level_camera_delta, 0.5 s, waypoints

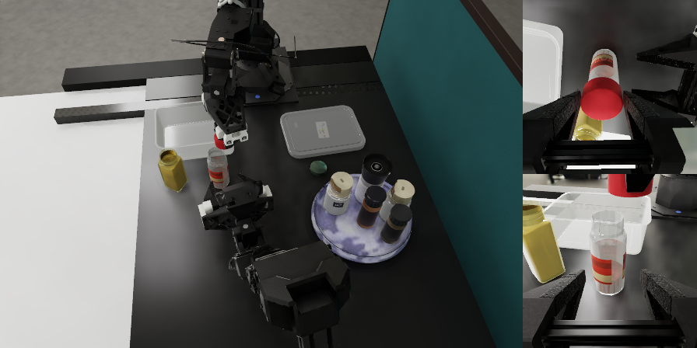R -77 746 523, -32 14 94, 95 -1 33, 58. L -76 662 584, -1 100 0, 36 1 -93, 42. Camera 815, 0 81 59, 100 0 0

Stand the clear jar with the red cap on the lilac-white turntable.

R495495506502499501501 L482498493500502500458
